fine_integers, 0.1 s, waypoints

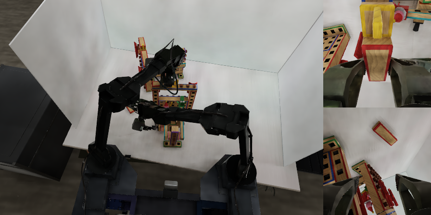R 299 163 174, 62 28 -73, 5 92 39, 61. L 372 61 239, -2 28 -96, -100 -4 1, 31. Camera -197 31 996, 50 3 -87, 7 -100 1
29864,16284,17403,2327,24332,4760,6053,37222,6145,23861,-21212,20314,3102,3132

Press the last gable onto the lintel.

31338,18691,15219,-814,23956,4469,6168,37023,6131,23261,-21165,20375,3156,0
